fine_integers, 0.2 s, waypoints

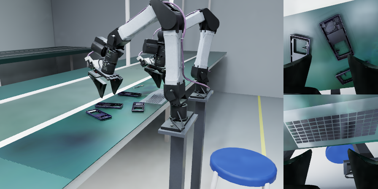R 179 -76 79, 22 -3 -98, -12 -99 0, 80. L 343 193 75, 40 -7 -92, -20 -98 -1, 79. Camera -227 1099 348, 39 -88 -26, -91 -40 0
17903,-7550,7856,31029,-1812,3481,8023,34299,19308,7518,30313,-3176,6369,7948

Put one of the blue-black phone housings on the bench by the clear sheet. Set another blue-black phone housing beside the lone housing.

18455,-3235,7540,30971,5646,3291,8033,32423,25919,7297,29289,-6011,6173,8068
